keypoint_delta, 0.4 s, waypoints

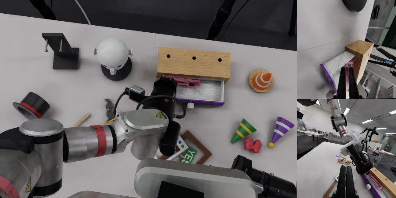R 154 742 7, -93 -9 34, 36 -21 91, 0. L 62 885 258, 24 69 69, 6 -72 70, 4. Camera 934, 0 97 24, 100 0 0

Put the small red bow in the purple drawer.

R500499500501502501500502501 L499501500499491508498508492
